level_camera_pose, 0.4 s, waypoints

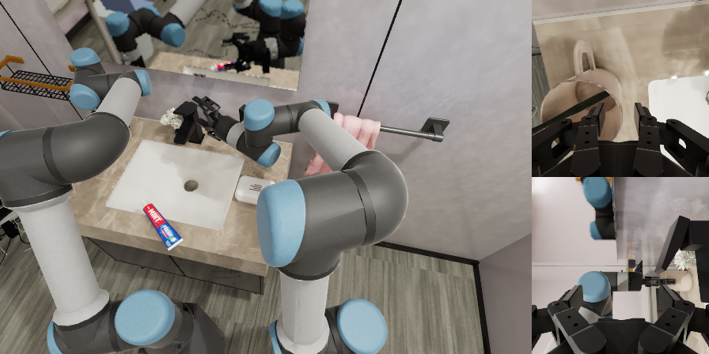R -208 667 690, -79 0 61, 0 100 0, 85. L -548 852 806, 0 100 -1, 95 0 -32, 34. Camera 945, 1 83 55, 100 -1 0
R448667423421500561500600500085 L363713452500600499595500468034

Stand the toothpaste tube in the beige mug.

L363690451500600499595500468034
